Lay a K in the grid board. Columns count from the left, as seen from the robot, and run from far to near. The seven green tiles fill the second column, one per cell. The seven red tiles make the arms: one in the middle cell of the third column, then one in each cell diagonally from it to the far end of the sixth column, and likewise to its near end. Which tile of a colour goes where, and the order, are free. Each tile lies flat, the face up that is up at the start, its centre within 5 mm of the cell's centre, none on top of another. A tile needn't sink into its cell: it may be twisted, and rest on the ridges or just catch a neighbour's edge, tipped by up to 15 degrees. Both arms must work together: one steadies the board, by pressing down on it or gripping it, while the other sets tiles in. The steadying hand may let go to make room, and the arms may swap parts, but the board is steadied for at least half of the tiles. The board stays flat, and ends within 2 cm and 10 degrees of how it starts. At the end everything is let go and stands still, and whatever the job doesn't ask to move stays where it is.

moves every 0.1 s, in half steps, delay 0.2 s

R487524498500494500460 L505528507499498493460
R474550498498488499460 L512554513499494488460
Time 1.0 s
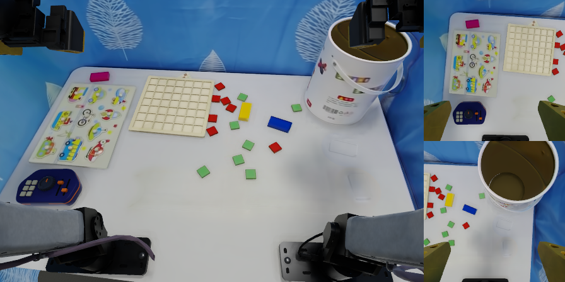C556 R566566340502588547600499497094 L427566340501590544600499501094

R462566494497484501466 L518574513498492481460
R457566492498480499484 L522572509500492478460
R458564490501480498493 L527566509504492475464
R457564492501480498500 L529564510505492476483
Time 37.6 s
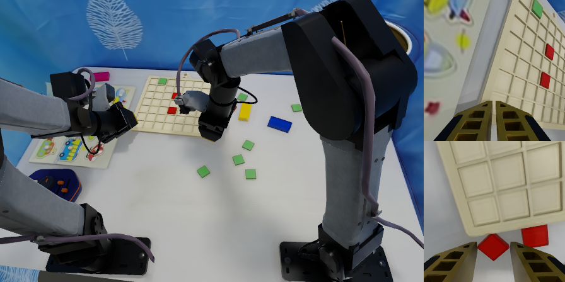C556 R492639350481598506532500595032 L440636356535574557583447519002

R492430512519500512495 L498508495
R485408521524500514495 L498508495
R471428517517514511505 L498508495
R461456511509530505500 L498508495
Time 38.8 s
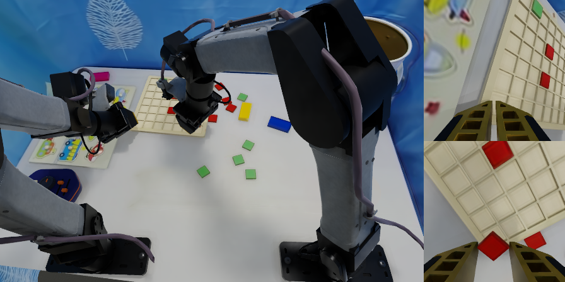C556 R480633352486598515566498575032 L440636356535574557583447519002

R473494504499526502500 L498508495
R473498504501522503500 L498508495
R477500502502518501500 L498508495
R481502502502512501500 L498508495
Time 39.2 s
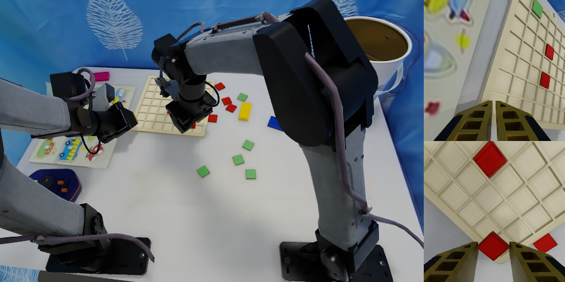C556 R478634352489598514576499565032 L440636356535574557583447519002

R482502504504508502500 L498508495
R484502505 L498508495
R484502505 L498508495
R487500503 L498508495
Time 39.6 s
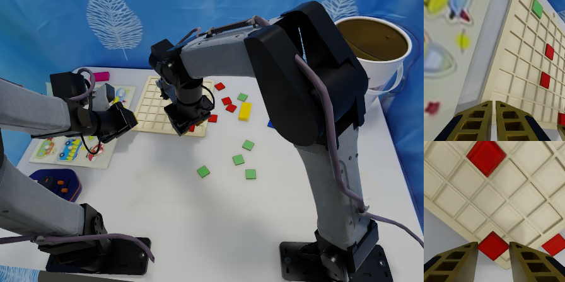C556 R477637352490599514580500560032 L440636356535574557583447519002

R489500499 L498508495
R489500499 L496508494
R489500499 L496508494
R492498498 L498508495
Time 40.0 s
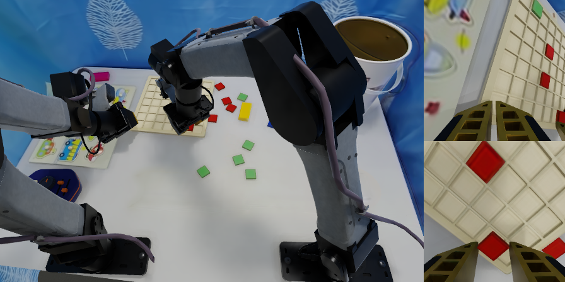C556 R477637352489598515580499560032 L440636356535574557583447519002

R495496502 L498508495
R496496503 L498508495
R498496504 L498508495
R496496503 L498508495
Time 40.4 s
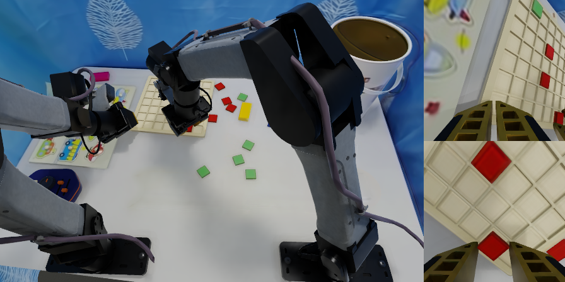C556 R476637352490598516580499560032 L440636356535574557583447519002

R496496503 L498508495
R497496501 L498508495
R496496503 L498508495
R497496501 L498508495
R499496502 L500508496
L500508496
L498508495
R499498502500500500514 L498508495
R499498502500500500510 L498508495
R499474502504500504505 L498508495
R499452502507500508500 L498508495
R495430506513500513500 L498508495
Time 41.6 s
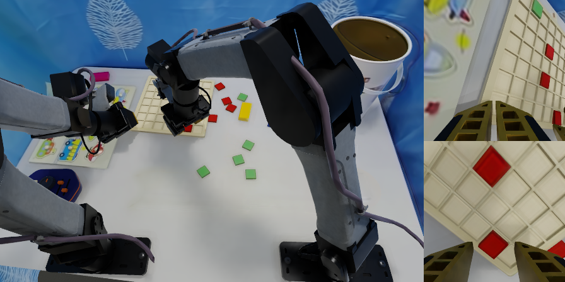C556 R475637352489598516580499560042 L440636356535574557583447519002

R489408512518498518500 L498508495
R512416495521504517500 L498508495
R538436474519510516500 L498508495
R565466452515516510500 L498508495
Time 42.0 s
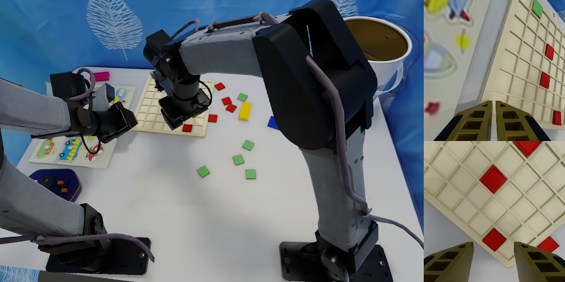C556 R473627354482595524580500560042 L440636356535574557583447519002

R575486444514518507500 L498508495
R579498446514520507500 L498508495
R580500444514520507500 L498508495
R579500446514520507500 L498508495
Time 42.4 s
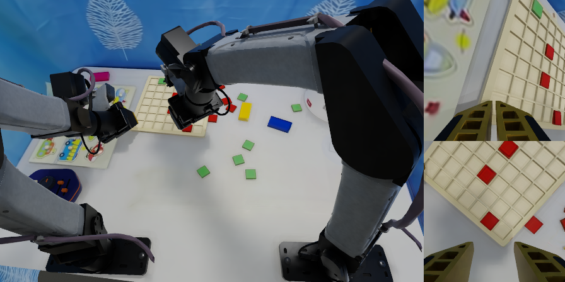C556 R483623347477591535584500554042 L440636356535574557583447519002

R579500446515522505500 L498508495
R579504446515522505500 L500508496
R579506446517522506500 L500508496
R574518450518522505500 L498508495
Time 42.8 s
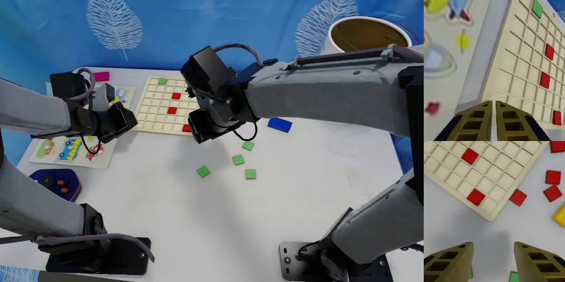C556 R493622339476586546589500546042 L440636356535574557583447519002

R571528453516520504500 L498508495
R561536464513518502500 L498508495
R550538472509516500500 L498508495
R538540479507514499500 L498508495
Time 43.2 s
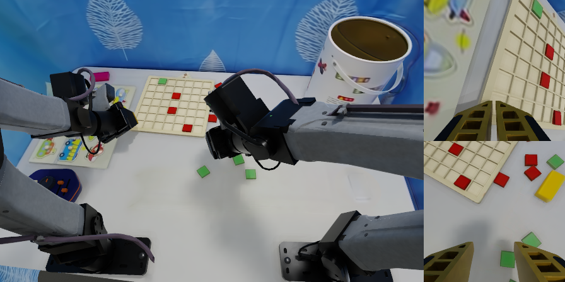C556 R503624333477580556593500538042 L440636356535574557583447519002

R534542481507512499500 L498508495
R530540484505512498500 L498508495
R527536487504510497500 L498508495
R522530488504508497500 L498508495
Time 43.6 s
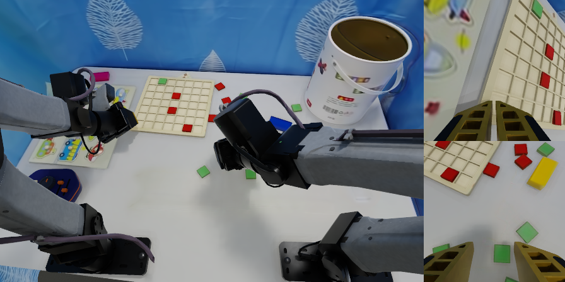C556 R506629331478576561594500533042 L440636356535574557583447519002

R522534488501506494500 L498508495
R522538487499506493500 L498508495
R522538487496504494500 L498508495
R522536487496504494500 L498508495
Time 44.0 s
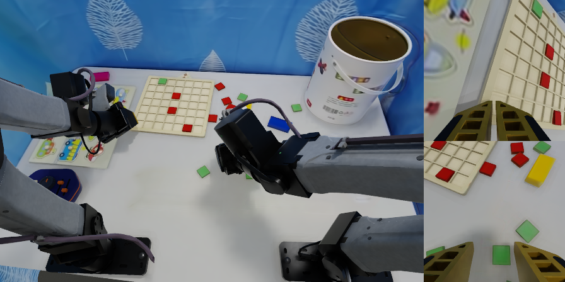C556 R506631331479574564595501530042 L440636356535574557583447519002

R520536488496502494500 L498508495
R520530488496502494500 L498508495
R522526487496502494500 L498508495
R520520488496502494500 L498508495
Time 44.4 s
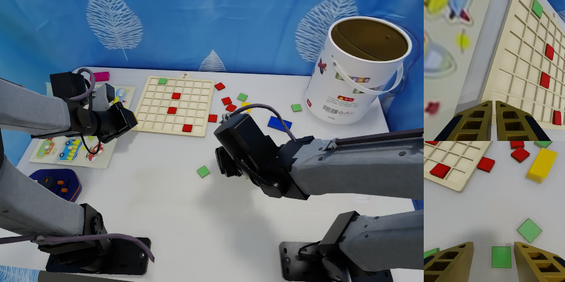C556 R506633331480574564595501530042 L440636356535574557583447519002

R520520488496502494500 L498508495
R520518488498502495500 L498508495
R520518488498502495500 L498508495
R516520490 L498508495
R506516496 L500508496
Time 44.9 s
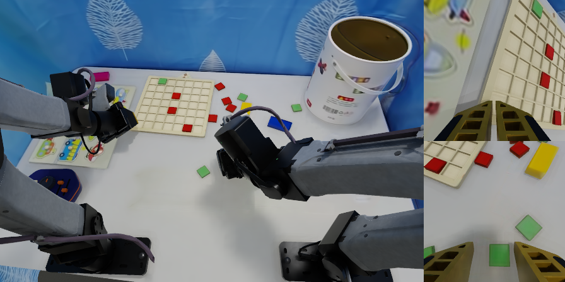C556 R508635330481575563596499529042 L440636356535574557583447519002

R504518497 L498508495
R504516496 L498508495
R504512496 L498508495
R504506497 L498508495
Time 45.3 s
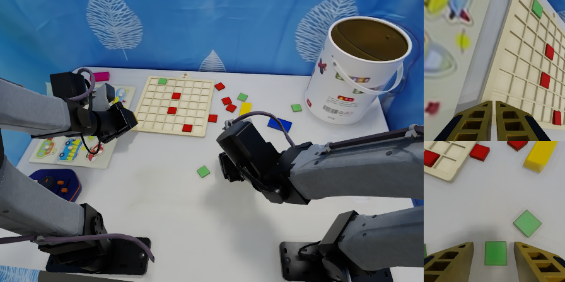C556 R508637330482575564596499529042 L440636356535574557583447519002

R504504497 L498508495
R504504497 L498508495
R504504497 L498508495
R501504498 L498508495
L498508495
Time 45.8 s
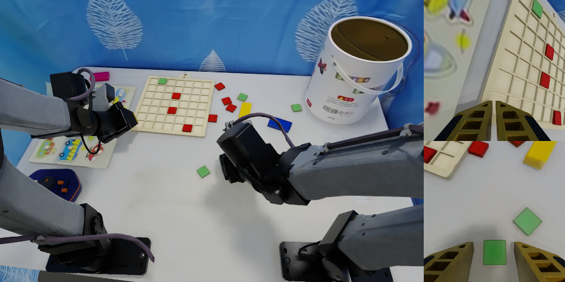C556 R508638330482575564596499529042 L440636356535574557583447519002

L498508495
L500508496
L500508496
R500500500500500500474 L498508495
R500500500500500500474 L498508495
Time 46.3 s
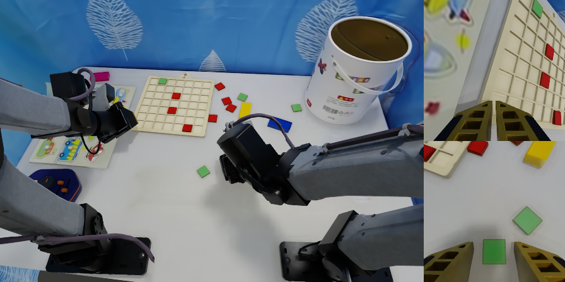C556 R508638329482575564596498529042 L440636356535574557583447519002

R500500500500500500488 L498508495
R500500500500500500494 L498508495
R500480500505500507494 L498508495
R497458501512500515494 L498508495
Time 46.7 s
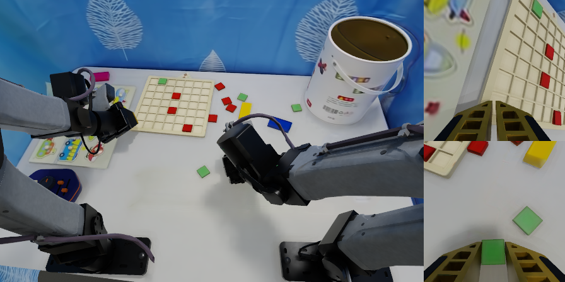C556 R508638329482575564596498529023 L440636356535574557583447519002

R484422514521500524504 L498508495
R470400528526500529500 L498508495
R456428543517504520500 L498508495
R443456559508506511500 L498508495
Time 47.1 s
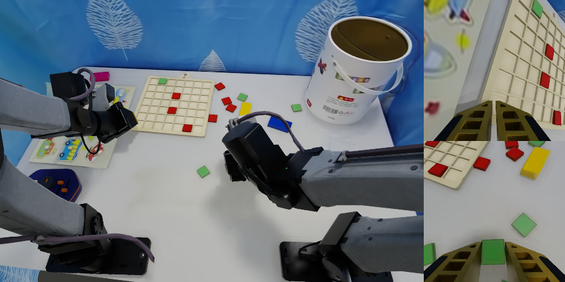C556 R507630330476568570596505529023 L440636356535574557583447519002

R435472570503510504500 L498508495
R437480571501512503500 L498508495
R436478573501512503500 L498508495
R436480573501512503500 L498508495
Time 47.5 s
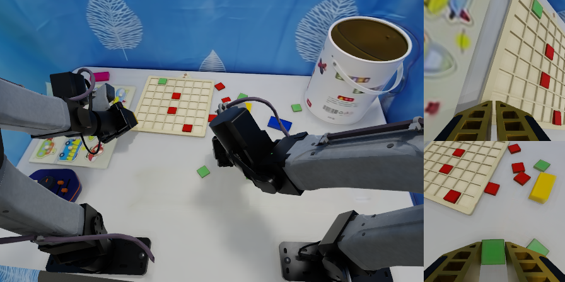C556 R499628339478567571597505525023 L440636356535574557583447519002

R436480573501514503500 L498508495
R439484572499514502500 L498508495
R439484572499514502500 L498508495
R439484572499514502500 L498508495
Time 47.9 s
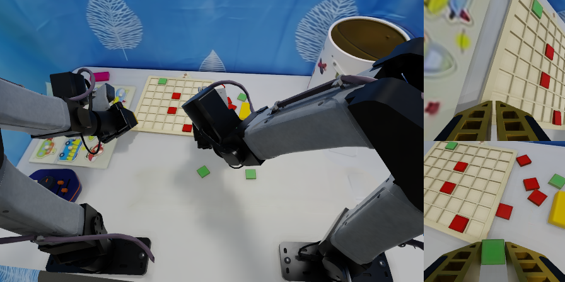C556 R490629350483569571598504520023 L440636356535574557583447519002

R441484573501514503500 L498508495
R441486573501514503500 L498508495
R441486573500514500500 L496508494
R442486574500514500500 L496508494
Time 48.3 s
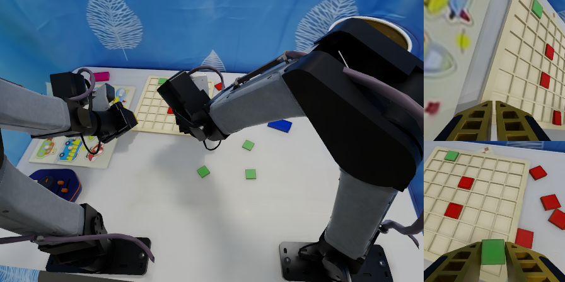C556 R480629360489571570599502514023 L440636356535574557583447519002

R442486574501514503500 L498508495
R442486574501514503500 L498508495
R444488575499516502500 L498508495
R444488575499516502500 L498508495
